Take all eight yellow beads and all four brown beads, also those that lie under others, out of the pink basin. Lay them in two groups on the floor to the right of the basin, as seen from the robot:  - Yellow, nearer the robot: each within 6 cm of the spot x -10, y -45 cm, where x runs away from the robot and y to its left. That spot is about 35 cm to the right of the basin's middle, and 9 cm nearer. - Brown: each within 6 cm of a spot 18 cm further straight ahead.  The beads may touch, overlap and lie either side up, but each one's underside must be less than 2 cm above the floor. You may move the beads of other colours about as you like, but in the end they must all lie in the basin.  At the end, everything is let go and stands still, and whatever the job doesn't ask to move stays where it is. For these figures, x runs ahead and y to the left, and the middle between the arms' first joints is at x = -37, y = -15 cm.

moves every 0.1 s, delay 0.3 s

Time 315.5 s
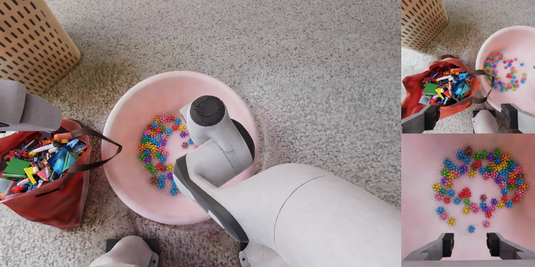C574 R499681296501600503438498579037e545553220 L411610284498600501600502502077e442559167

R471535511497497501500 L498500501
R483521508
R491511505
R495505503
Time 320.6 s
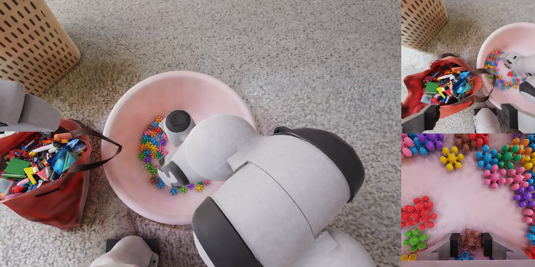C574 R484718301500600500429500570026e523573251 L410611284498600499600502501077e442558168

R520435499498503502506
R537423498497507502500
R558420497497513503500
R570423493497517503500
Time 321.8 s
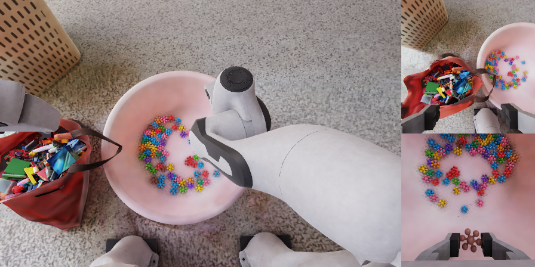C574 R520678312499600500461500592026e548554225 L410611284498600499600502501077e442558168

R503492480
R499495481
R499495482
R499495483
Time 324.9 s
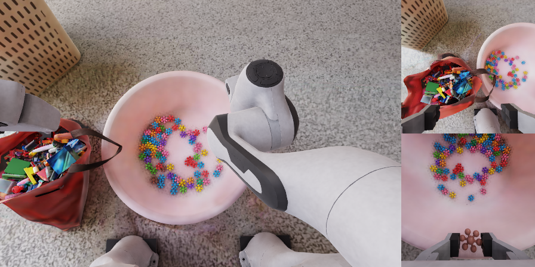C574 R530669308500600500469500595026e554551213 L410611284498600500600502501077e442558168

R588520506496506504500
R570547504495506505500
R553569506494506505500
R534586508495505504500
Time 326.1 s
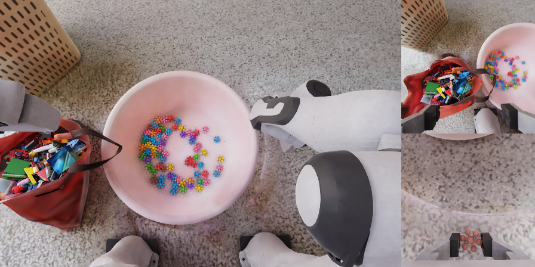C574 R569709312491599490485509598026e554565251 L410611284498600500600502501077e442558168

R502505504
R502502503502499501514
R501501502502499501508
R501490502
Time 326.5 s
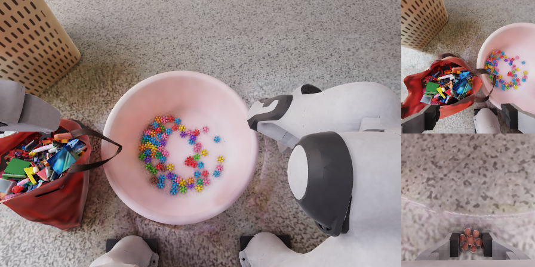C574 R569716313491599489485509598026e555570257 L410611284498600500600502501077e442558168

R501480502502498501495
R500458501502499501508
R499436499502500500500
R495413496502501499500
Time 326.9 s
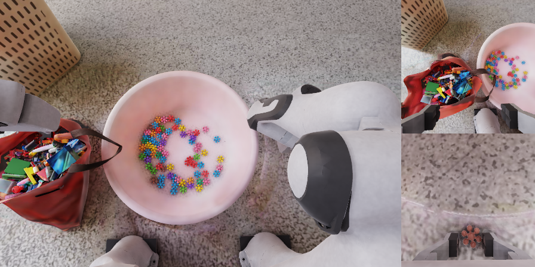C574 R569716313491599490485509599031e555570257 L410611284498600500600502501077e442558168

R489397491502503498500
R480391483503505498500
R474392477503505497500
R462403470504506497500
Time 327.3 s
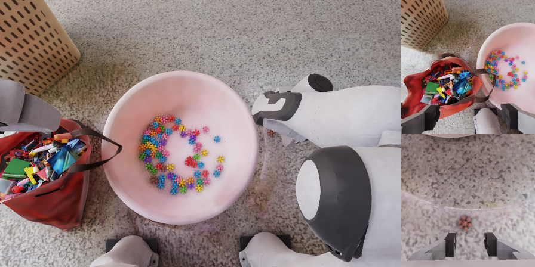C574 R570703317492599491486507599036e555564248 L410611284498600500600502501077e442558168

R453413466504506496500
R437441462503506496500
R425465460503506495500
R422499460503505495500
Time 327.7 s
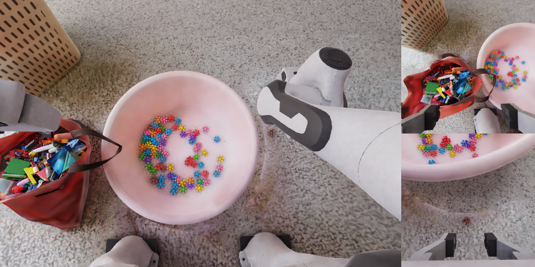C574 R562673316493600494493505600036e557553224 L410611284498600500600502501077e442558168

R424523461502505494500
R432545465502504494500
R439557470503504495500
R445568475502503496500
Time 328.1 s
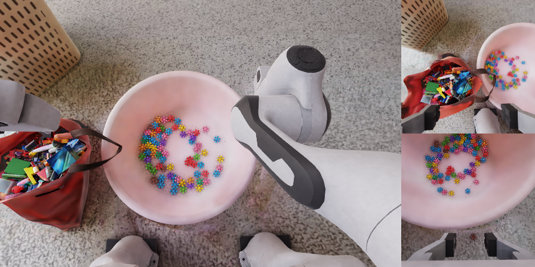C574 R538662307494600497500503600036e556551208 L410611284498600500600502501077e442558168

R448575479501502497500
R455571484
R462566488
R473551493
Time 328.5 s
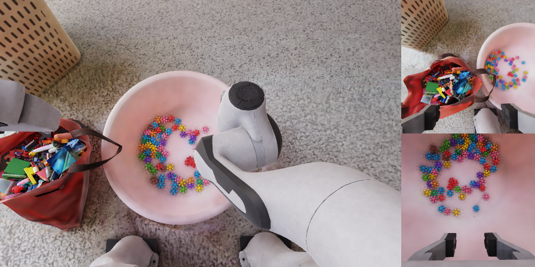C574 R517677298498600500504501600036e551552214 L410611284498600500600502501077e442558168

R480537498
R488519502
R493507503
R497500503502498499500
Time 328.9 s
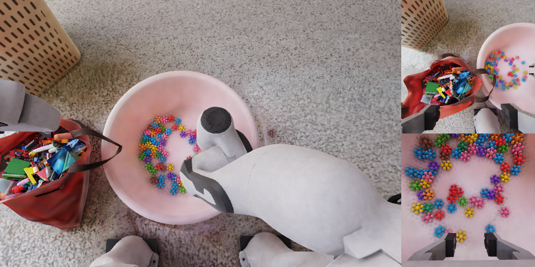C574 R506696293499600498505502600036e542556230 L410611284498600500600502501077e442558168

R498497502503498499500
R499497501502499499500
R499497500
R500497500
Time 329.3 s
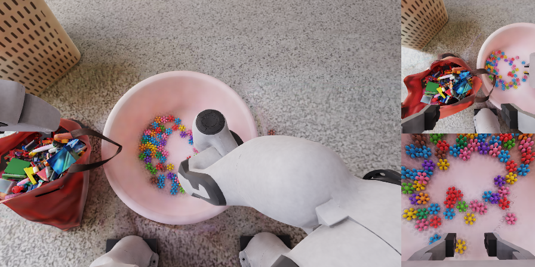C574 R504700293499600498505502600036e539558235 L410611284498600500600502501077e442558168

R500497500
R500498500
R501498500
R501498499
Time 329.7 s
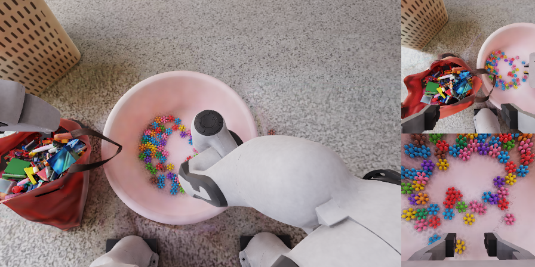C574 R504700293500600499505501600036e539558235 L410611284498600500600502501077e442558168

R501498499
R501498499
R501498499
R501498499
R501510499
R502522498
R502535498
R502547498
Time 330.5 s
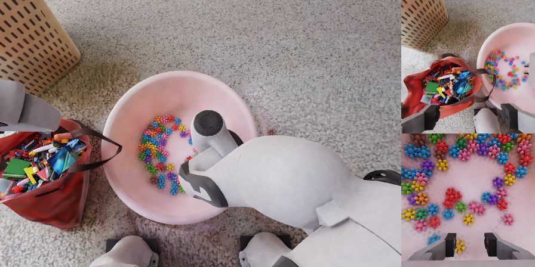C574 R503700293500600500504500600036e539558235 L410611284498600500600502501077e442558168

R502549499
R501546500
R499536503
R497528505
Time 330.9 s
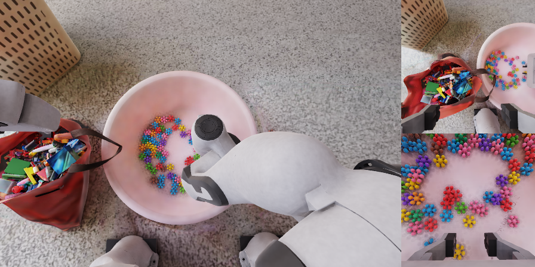C574 R504706292499600501504499600036e537561240 L410611284498600500600502501077e442558168

R497521506
R498517506
R498514505
R499513504
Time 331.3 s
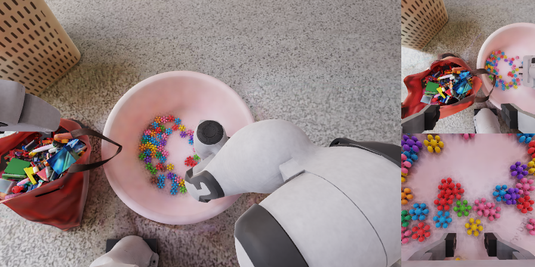C574 R504713292499600500505500600036e535565246 L410611284498600500600502501077e442558168

R499512504
R499512504
R499512504
R499512504
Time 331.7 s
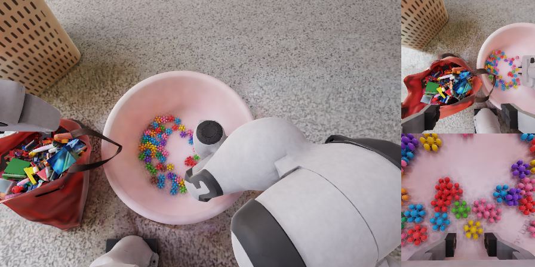C574 R504714292499600500505500600036e534566247 L410611284498600500600502501077e442558168

R499511504
R499508503
R499505502
hold
R500498500
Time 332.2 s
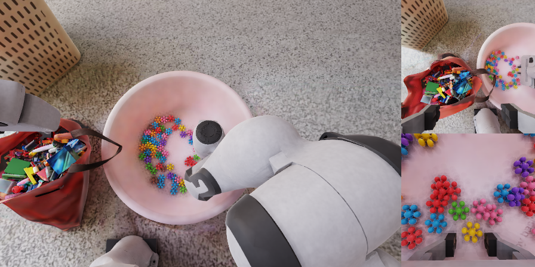C574 R504716293500600500505500600036e533567249 L410611284498600500600502501077e442558168

R500497499
R500497499
R500497499
R501497499
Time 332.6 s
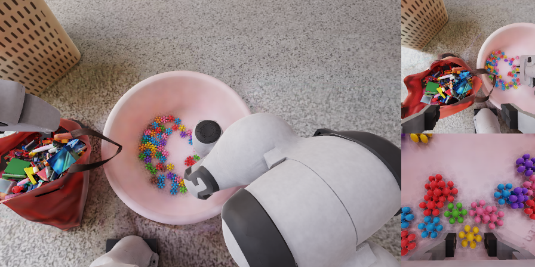C574 R504718293500600499505501600036e532569250 L410611284498600500600502501077e442558168

R501497499
R501497499
R501497499
R501497499
R501497499501500500495
R501497499501500500495
R501497499501500500493
R501498498500500500493
R501492498500500500493
R501487498500500500493
R501472497500500499495
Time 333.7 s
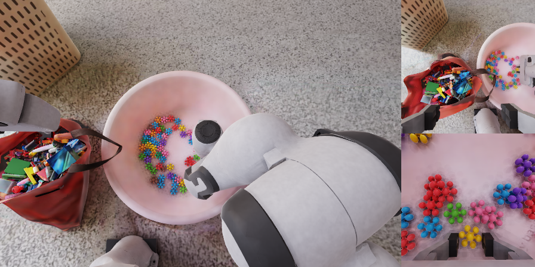C574 R504718293500600500505500600028e532569250 L410611284498600500600502501077e442558168

R502459496500500499495
R514441493499500498506
R525427490
R540421486499502499500
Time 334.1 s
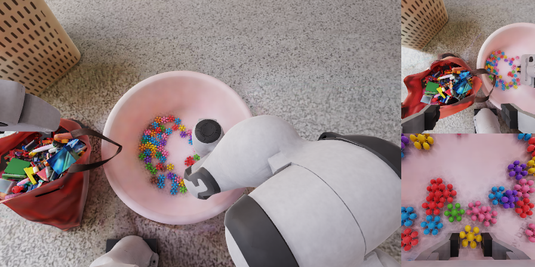C574 R504714294500600501504499600026e533566247 L410611284498600500600502501077e442558168

R551420484
R557423481499502501500
R557426480
R549438482499501503500
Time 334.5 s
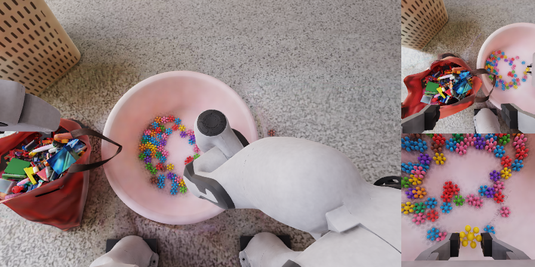C574 R509696294502600501506499600026e542557230 L410611284498600500600502501077e442558168

R540449484499500504500
R524469488499499504500
R512485491499499503500
R504497494498498502500
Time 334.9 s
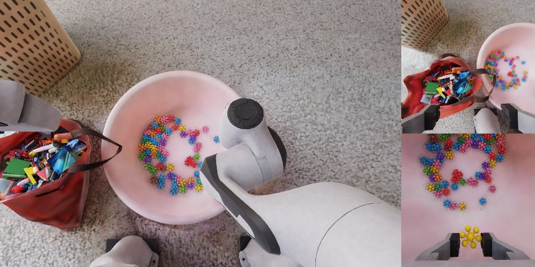C574 R525674291503600501509499600026e555551205 L410611284498600500600502501077e442558168

R501503496497498502500
R501503498497498502500
R501502499497498502500
R501502500498498501500
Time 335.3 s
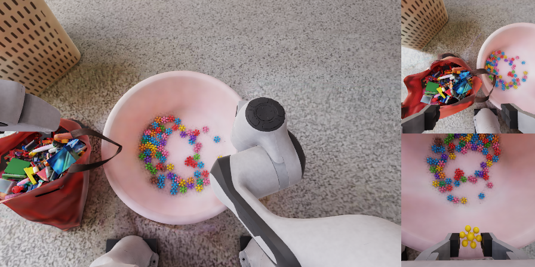C574 R529668289502600503510497600026e559552194 L410611284498600500600502501077e442558168

hold
hold
hold
hold
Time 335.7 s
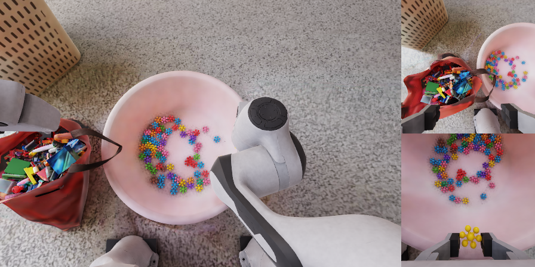C574 R529668288500600501508499600026e559552194 L410611284498600500600502501077e442558168

hold
hold
hold
hold
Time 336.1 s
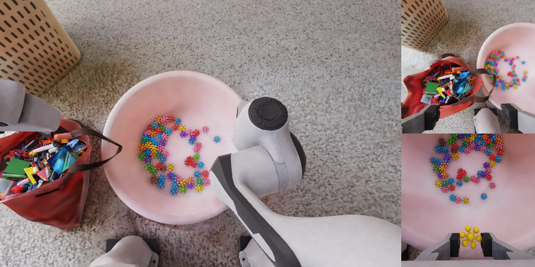C574 R529668288501600500508499600026e558552194 L410611284498600500600502501077e442558168

R499500502
R499499502
R500499502
hold
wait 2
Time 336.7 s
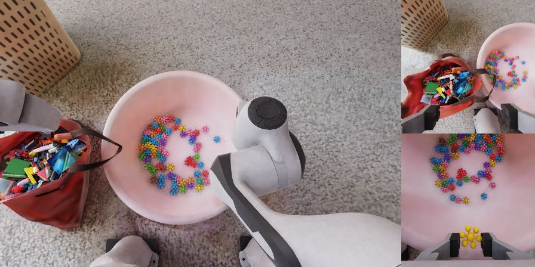C574 R529669288501600500508500600026e558551194 L410611284498600500600502501077e442558168

hold
R514495497
R529490494
R555489489500501499500
R576488484
R584503479
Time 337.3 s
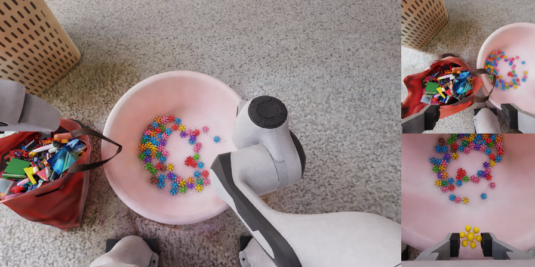C574 R530669289501600500508500600026e558552194 L410611284498600500600502501077e442558168

R583519474503500500500
R563547474503500502500
R544568478503500504500
R526585485503499505500
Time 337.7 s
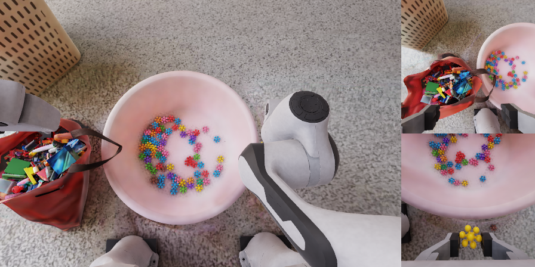C574 R555669287501600497510503599026e560552192 L410611284498600500600502501077e442558168

R516596490501499505500
R509592495499499505500
R506586499498498502500e458531642
R504573502499498500500e459536623
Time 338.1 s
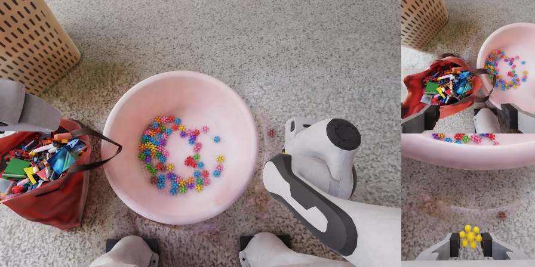C574 R566684282493600502511499599026e561552200 L410611284498600500600502501077e442558168

R503566504e466540607
R501559502e475539590
R501552499e483537575
R502542498e490531558
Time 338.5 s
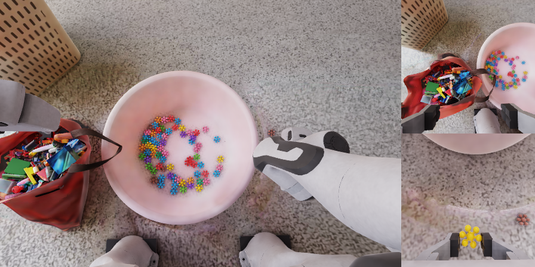C574 R568702281487599501512500599026e556554228 L410611284498600500600502501077e442558168

R504530500
R505515503500500498514
R504504505501500499508
R503488504
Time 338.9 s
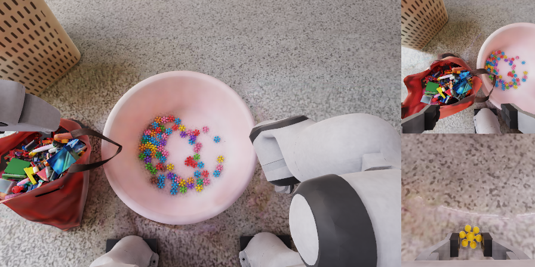C574 R567714281487599501510501599026e551562246 L410611284498600500600502501077e442558168

R503476502502500499495
R501455501502501500508
R498435499
R489414495503503504500
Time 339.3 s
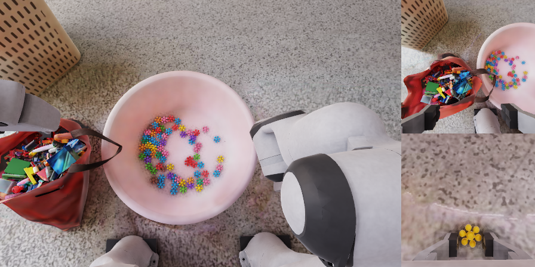C574 R568718282488599499510502600033e551564249 L410611284498600500600502501077e442558168

R479399490504504507500e540455336
R470390487503505506500e533467320
R467382485502506503500e522483315
R463381486501507493500e504498325
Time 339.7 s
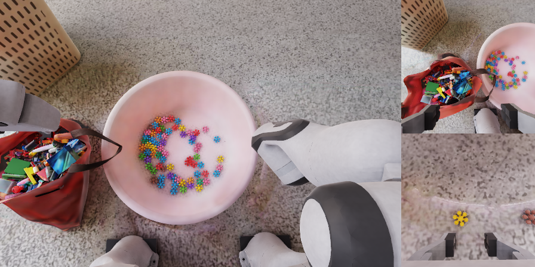C574 R571707286490599498510503599036e554559237 L410611284498600500600502501077e442558168

R460386487501508484500e490511349
R445414490501507476500
R435443494500506472500
R429483500498505473500
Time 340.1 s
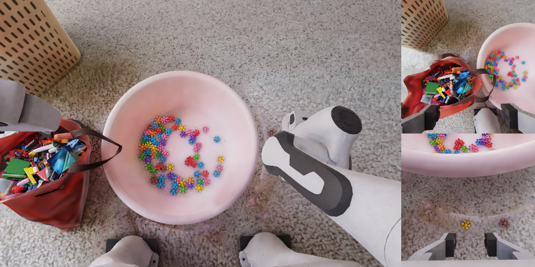C574 R560674286489599495515507599036e559552200 L410611284498600500600502501077e442558168

R426512506497505476500
R433541509496504482500
R439560512495504486500
R448575514496503491500
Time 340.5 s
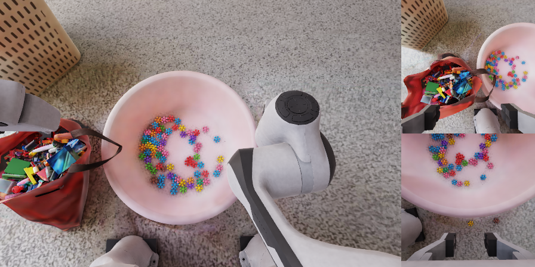C574 R542660284511599496520502598036e553554183 L410611284498600500600502501077e442558168

R454584514498503494500
R463580512499502496500
R470572510500502497500
R479554509
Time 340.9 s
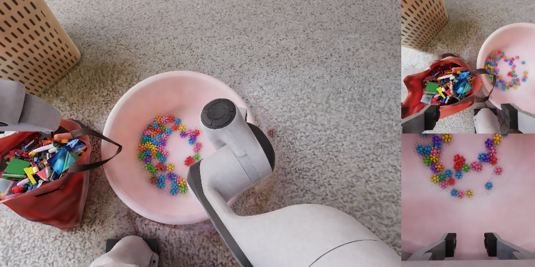C574 R523675285525597493523501597036e548552202 L410611284498600500600502501077e442558168

R485539509502502498500
R492521508503501498500
R497508507504501499500
R499500506505500499500
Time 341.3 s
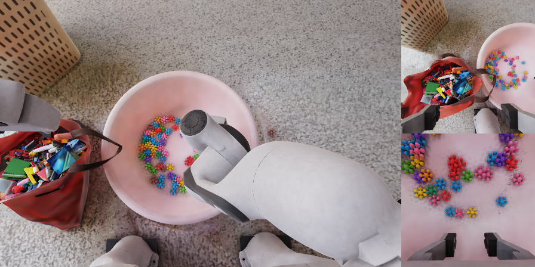C574 R515696286528596490524504597036e544555229 L410611284498600500600502501077e442558168

R501497505505500499500
R501497504505500499500
R502497503505500499500
R501498502504500499500
